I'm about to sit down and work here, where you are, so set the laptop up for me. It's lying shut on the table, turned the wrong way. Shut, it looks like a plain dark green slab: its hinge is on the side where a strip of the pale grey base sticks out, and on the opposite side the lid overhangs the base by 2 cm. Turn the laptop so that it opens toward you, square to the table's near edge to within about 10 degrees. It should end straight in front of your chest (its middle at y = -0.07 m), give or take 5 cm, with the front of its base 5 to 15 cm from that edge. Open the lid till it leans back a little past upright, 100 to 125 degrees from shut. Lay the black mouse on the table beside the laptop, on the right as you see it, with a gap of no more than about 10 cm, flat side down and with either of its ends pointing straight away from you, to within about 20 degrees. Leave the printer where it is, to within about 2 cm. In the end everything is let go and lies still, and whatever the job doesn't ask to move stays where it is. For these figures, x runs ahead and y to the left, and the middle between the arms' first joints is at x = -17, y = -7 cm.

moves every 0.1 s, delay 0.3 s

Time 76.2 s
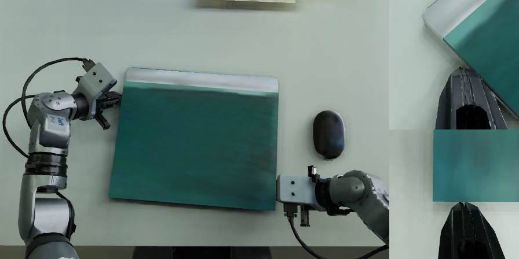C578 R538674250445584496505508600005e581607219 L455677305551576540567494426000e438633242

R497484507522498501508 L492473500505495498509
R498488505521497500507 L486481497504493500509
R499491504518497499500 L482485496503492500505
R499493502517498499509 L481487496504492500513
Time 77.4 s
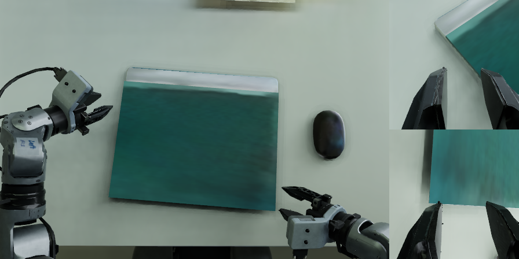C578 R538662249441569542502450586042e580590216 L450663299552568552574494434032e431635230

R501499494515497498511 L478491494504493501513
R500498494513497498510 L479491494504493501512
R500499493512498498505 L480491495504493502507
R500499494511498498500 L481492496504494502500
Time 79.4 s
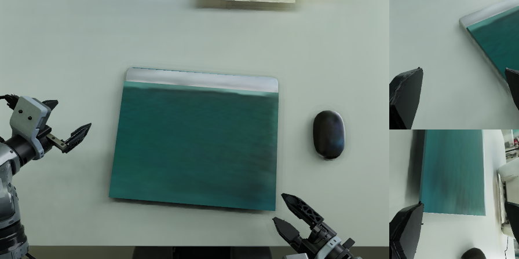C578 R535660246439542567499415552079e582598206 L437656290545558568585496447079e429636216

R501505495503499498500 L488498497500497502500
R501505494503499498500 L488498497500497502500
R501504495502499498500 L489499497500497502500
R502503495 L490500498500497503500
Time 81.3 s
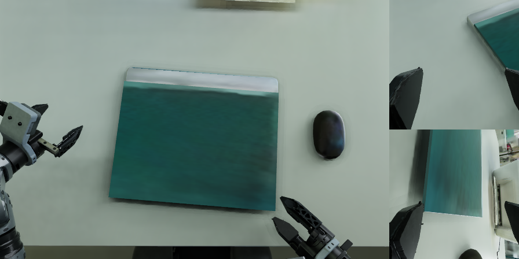C578 R536662245439539569497412547079e581602204 L433656289542557571587497451079e428636214

R501515499
R500513499
R496508503
R492503507
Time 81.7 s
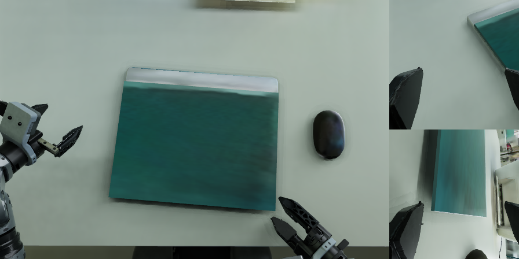C578 R536668245439538569498411546079e581607202 L433656289542557571587497451079e428636214

R488501511
R490501510
R490501510
R490500511
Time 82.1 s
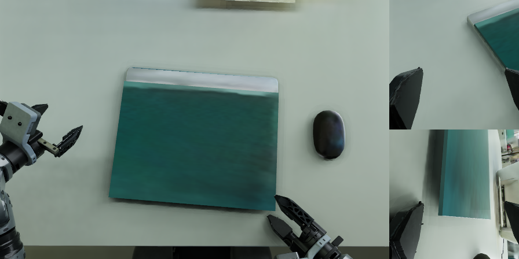C578 R533669247438538569497411546079e580610202 L433656289542557571587497451079e428636214

R489501513
R491501511
R495499506
R499497502
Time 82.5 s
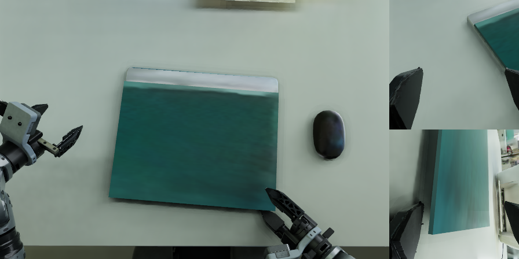C578 R530669250438538568497411546078e580612202 L433656289542557571587497451079e428636214

R500490501501501502500
R501483502503502505500
R501476503506504507500
R500471505508504508500
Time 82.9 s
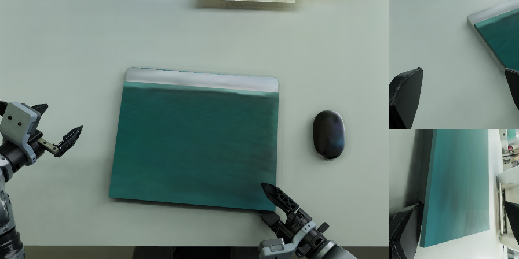C578 R529668251438539568496412547079e580613202 L433656289542557571587497451079e428636214

R500462509512505510500
R501456512514506511500
R502448516518508514500
R503441519520509515500
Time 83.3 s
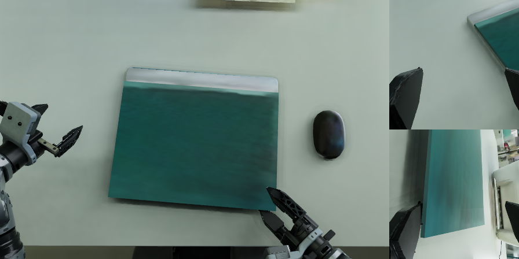C578 R530663249439534571502410544080e580608202 L433656289542557571587497451079e428636214

R503437523523510516500
R503437526524510516500e499495496
R504440528523511514500e499501494
R505441530522511513500
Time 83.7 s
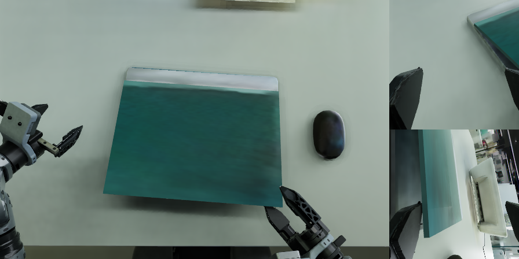C578 R532649252442516580516406530080e581603201 L433656289542557571587497451079e428636214

R505442535521513511500
R506444538519515510500
R506449543518516508500
R506456544517516506500e493546507
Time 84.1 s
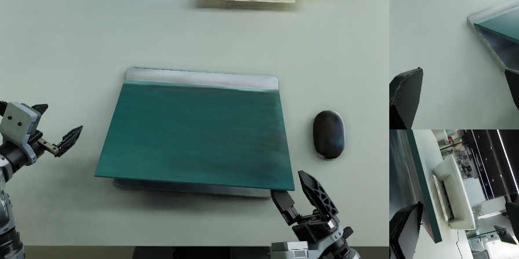C578 R533633261452491587530405507080e581604201 L433656289542557571587497451079e428636214

R505469534512512504500e492542508
R504483522506508502500
R503488517504505500500
R502487517506505500500
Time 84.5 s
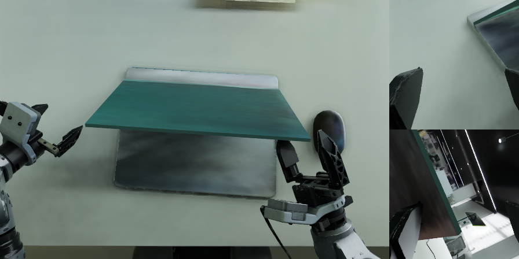C578 R534619276470471591538409483080e579614202 L433656289542557571587497451079e428636214

R503487517506505501500
R503488516506506501500
R503489512505504500500
R503490513503503499500
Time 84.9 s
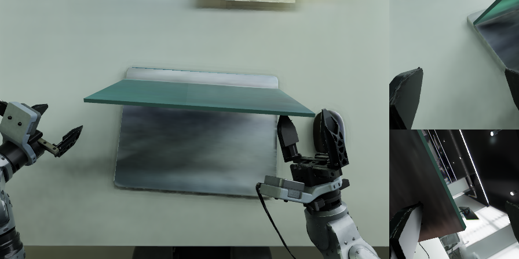C578 R534616282476467591538410478080e577622206 L433656289542557571587497451079e428636214

R503490515502503499500e495509510
R504489517501503500500e494511512
R505488518502503500500
R505487518503503499500
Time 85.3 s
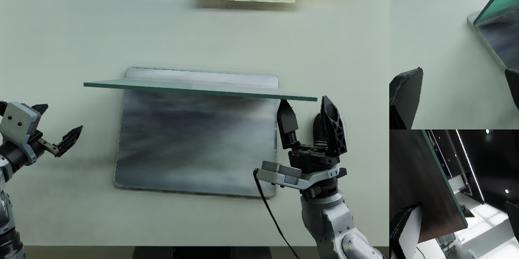C578 R534615286477467592538410477080e576625210 L433656289542557571587497451079e428636214

R505487518502503500500
R505489514502503500500
R505490514501503500500
R505490516501503500500
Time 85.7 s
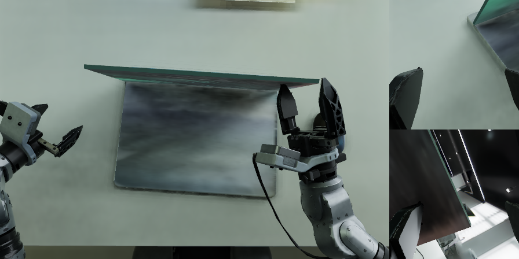C578 R534614292479468592537410477080e574628214 L433656289542557571587497451079e428636214

R505491518
R505491519501503501500
R505492519
R505492519500503501500
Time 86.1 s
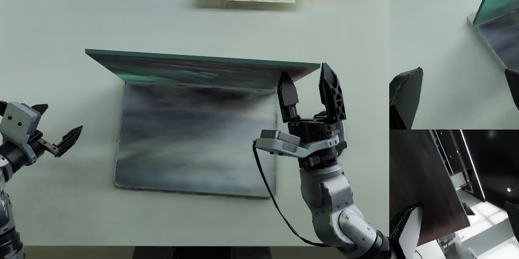C578 R534613297479469593535409478080e574629219 L433656289542557571587497451079e428636214

R505493515
R505493515500502500500
R505494516
R505494519500503501500
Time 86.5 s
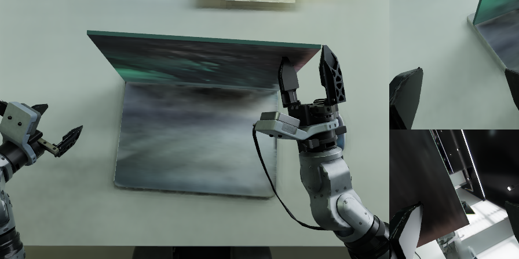C578 R534612302481470593535409478080e572629223 L433656289542557571587497451079e428636214

R505495519500503501500
R505495519499503501500
R505495519
R505494515
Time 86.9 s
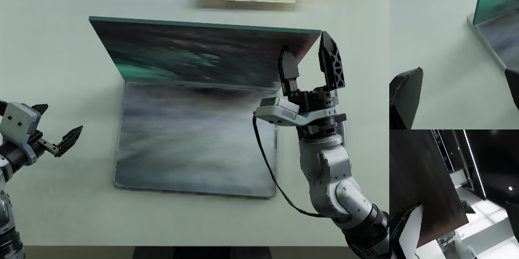C578 R535612308482472594534408479079e571629228 L433656289542557571587497451079e428636214

R505495515500502501500
R505495515500503501500
R505495516
R504495515500502501500
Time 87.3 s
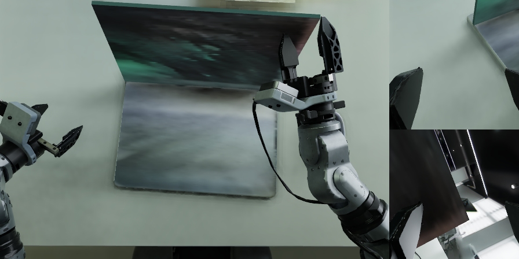C578 R535613312483473595533408480079e570629231 L433656289542557571587497451079e428636214

R504495514
R504494513500502501500
R504494512
R504493511
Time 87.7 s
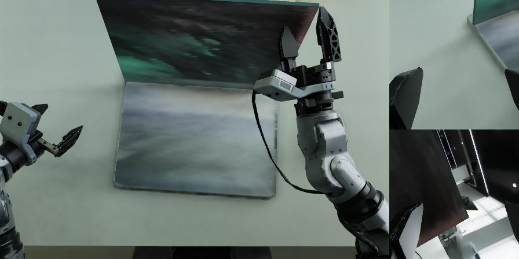C578 R536615317484475595532407481079e568629234 L433656289542557571587497451079e428636214

R503493509
R503492509
R503492508501502502500
R503491508
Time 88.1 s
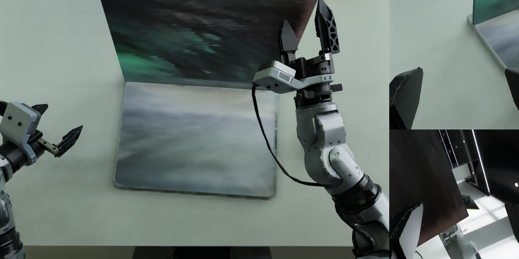C578 R536616320484476596532407482079e567629236 L433656289542557571587497451079e428636214

R503491508
R503491508
R503491507
R502491507
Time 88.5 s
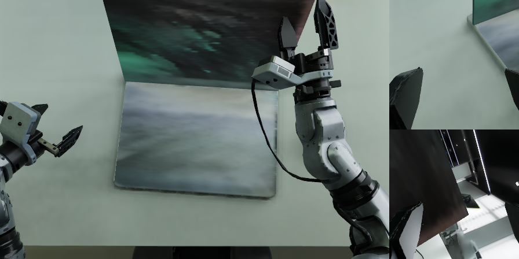C578 R536616322485477596532407483079e566629238 L433656289542557571587497451079e428636214

R502491507501501501500
R502491507
R502491507
R503491508
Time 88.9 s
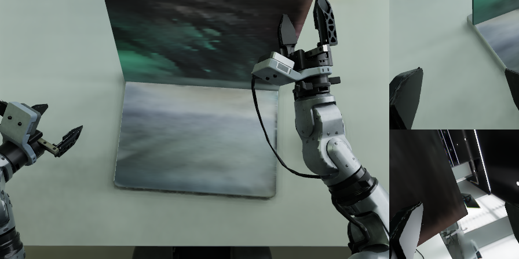C578 R536617323486477596531407483079e566628238 L433656289542557571587497451079e428636214

R503491508502501502500
R502491507502502502500e494502505
R502490506502502502500
R503488504
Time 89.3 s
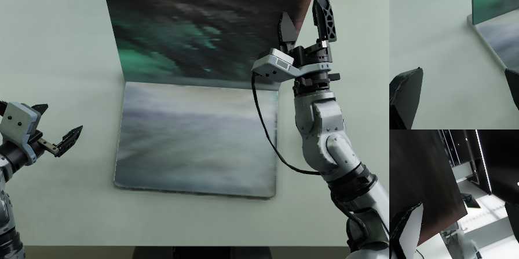C578 R536618325485479597531406484079e565629240 L433656289542557571587497451079e428636214

R504486503503501501500
R504485503503501501500
R504486503503501501500
R504486502503501502500
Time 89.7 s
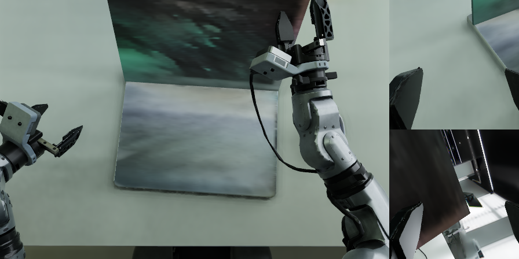C578 R536619326486479597532406485079e564629240 L433656289542557571587497451079e428636214

R503487502503501501500
R500491501
R498494500
R499497499
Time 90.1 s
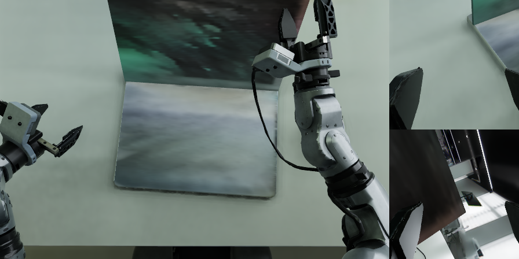C578 R537616327487478597532407483079e564629240 L433656289542557571587497451079e428636214

R499498499
R499498500
hold
hold
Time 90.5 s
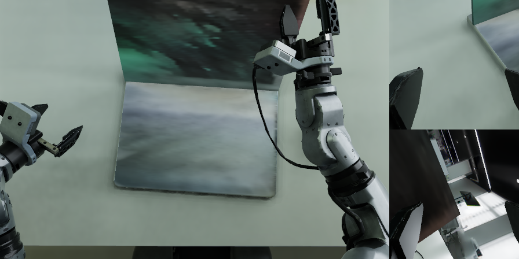C578 R537616327487477597532407482079e564628241 L433656289542557571587497451079e428636214

hold
hold
R501503494
R501505489
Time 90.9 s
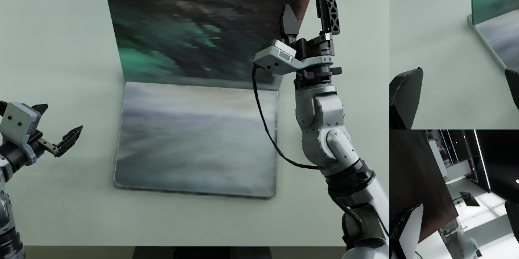C578 R537615327487477596532407482079e564629240 L433656289542557571587497451079e428636214

R502506485
R502505484
R502505484
R502505484
R502503488
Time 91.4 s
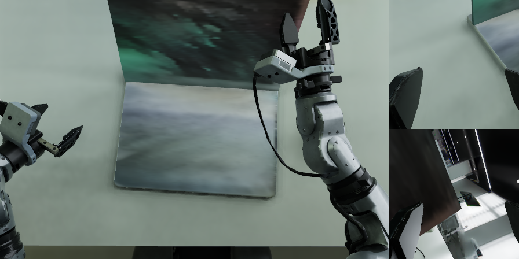C578 R538618322487478597532407483079e566630237 L433656289542557571587497451079e428636214

R503502488500500502500
R505501487499499502500
R507502484497499503500
R506502484497499504500
